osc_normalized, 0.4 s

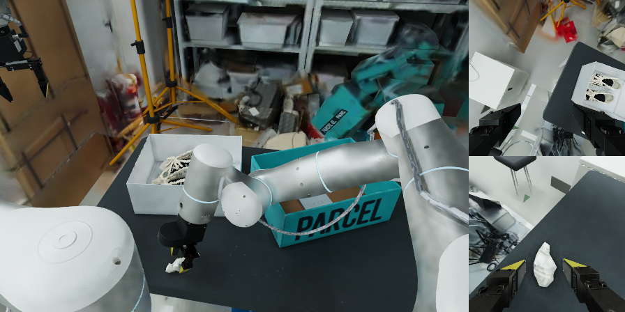R 531 258 27, -22 26 -94, 76 65 0, 57. L 714 721 425, 1 -3 -100, 46 -89 3, 84. Camera 64 5 830, 77 15 -63, 19 -98 0

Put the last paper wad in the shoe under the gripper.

[0.003, 0.003, 0.007, 0.004, 0.000, 0.002, 0.12, 0.000, 0.000, 0.000, 0.000, 0.000, 0.000, -1.00]
